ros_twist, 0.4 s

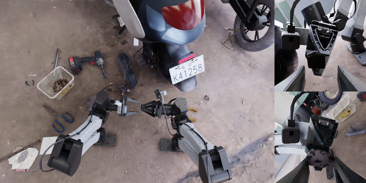R 145 -11 205, 1 100 -1, 62 -1 -78, 40. L 145 21 204, 1 -100 -2, -91 0 -41, 50. Camera -149 18 952, 46 1 -89, 7 -100 2

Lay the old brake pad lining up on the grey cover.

right_twist: {linear: {x: 0.001, y: 0.000, z: 0.000}, angular: {x: 0.00, y: 0.00, z: 0.00}}
right_gripper: {position: 0.034}
left_twist: {linear: {x: -0.002, y: -0.001, z: 0.000}, angular: {x: 0.00, y: 0.00, z: 0.00}}
left_gripper: {position: 0.051}
